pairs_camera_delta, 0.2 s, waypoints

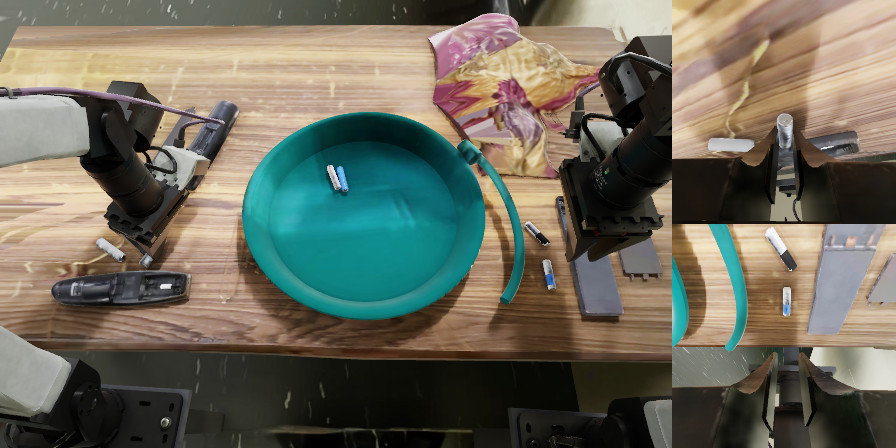R 310 32 530, 2 44 90, 100 1 -2, 22. L -278 37 641, 2 47 88, 89 39 -23, 14. Camera 599, -2 -43 -90

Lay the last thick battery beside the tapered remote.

L: position x=-2 y=-8 z=+0 rotation rx=+1.7 ry=+0.2 rz=+0.3 grip=+13
